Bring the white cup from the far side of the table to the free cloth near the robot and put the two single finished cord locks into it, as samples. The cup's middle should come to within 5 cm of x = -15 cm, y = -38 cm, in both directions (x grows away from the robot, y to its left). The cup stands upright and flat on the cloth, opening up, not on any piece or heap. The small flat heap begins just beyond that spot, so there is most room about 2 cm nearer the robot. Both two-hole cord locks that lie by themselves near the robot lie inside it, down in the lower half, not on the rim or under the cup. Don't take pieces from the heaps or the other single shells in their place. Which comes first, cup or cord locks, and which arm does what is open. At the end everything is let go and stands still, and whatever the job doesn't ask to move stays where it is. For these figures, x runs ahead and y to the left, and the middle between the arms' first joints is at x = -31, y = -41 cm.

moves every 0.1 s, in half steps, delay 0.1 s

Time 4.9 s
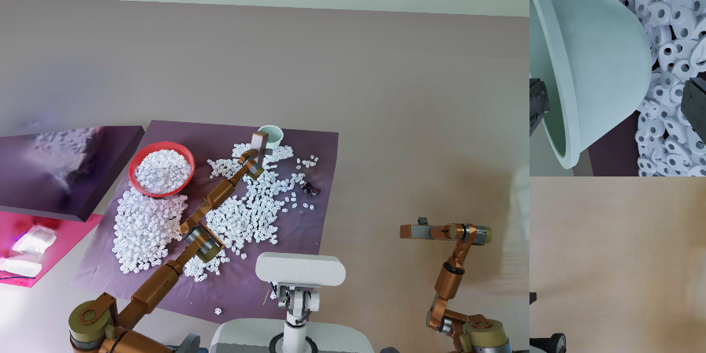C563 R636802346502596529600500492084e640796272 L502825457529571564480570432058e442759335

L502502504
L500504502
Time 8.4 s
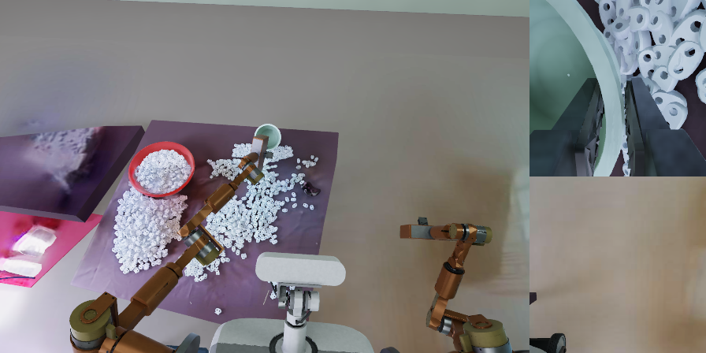C563 R636802346502596529600500492084e640796272 L502828455529570565480571432008e441762334

L519478479496500498500e492510495
L522472468494498498500e487514493
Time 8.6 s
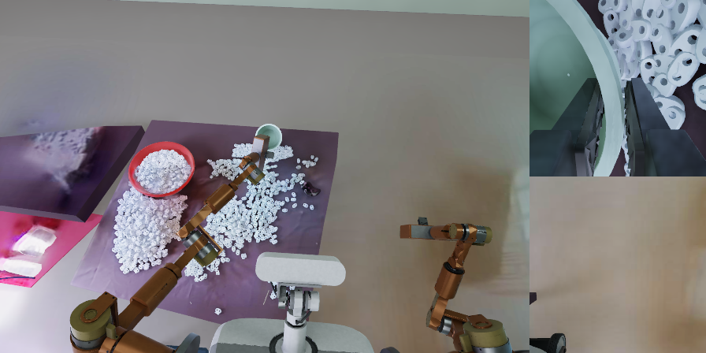C563 R636802346502596529600500492084e640796272 L504826453530571564481570432008e440763333

L527468456492498499500e483516491
L530468444492500499500e481520489
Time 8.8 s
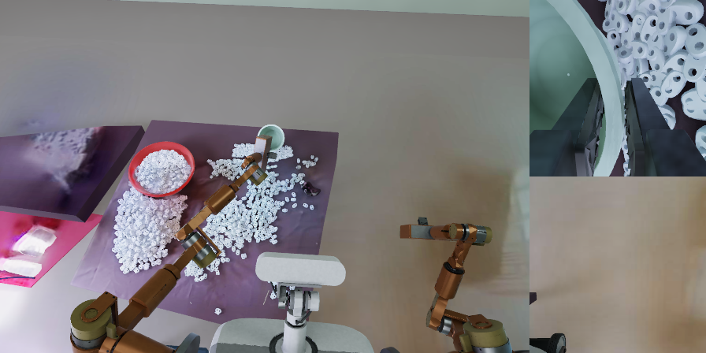C563 R636802346502596529600500492084e640796272 L506823450530572563482569430008e439764333

L533466430492502501500e479522487
L534466412490502503500e477524485
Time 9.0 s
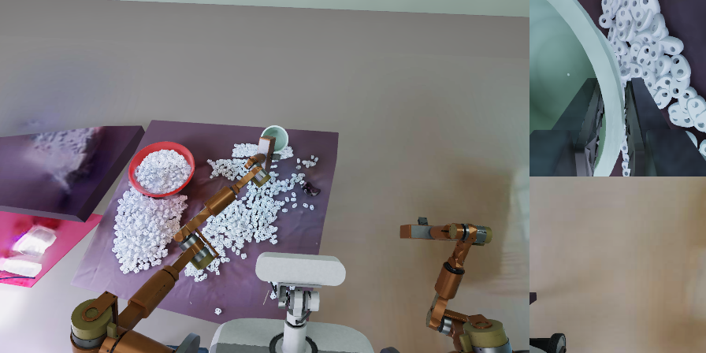C563 R636802346502596529600500492084e640796272 L509818445530573561483568428008e438766332

L531470398488502503500e475524484
L526472384488504503500e475526484
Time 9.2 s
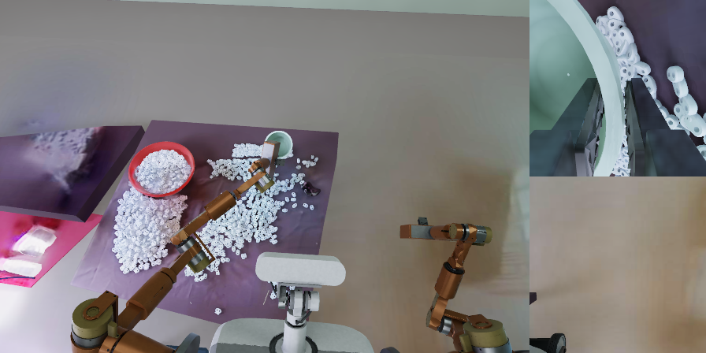C563 R636802346502596529600500492084e640796272 L514813433530576558481564425008e435769330

L521474370488506505500e473526482
L513478361486506507500e473524482
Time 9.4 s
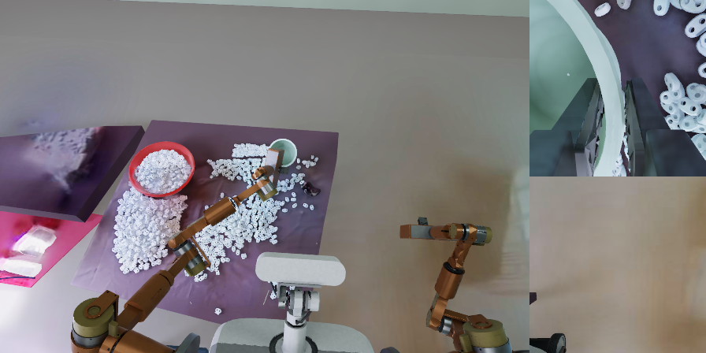C563 R636802346502596529600500492084e640796272 L517810420530579554479560423008e432771328

L504482355486506507500e475524482
L494484352488506507500e473524480
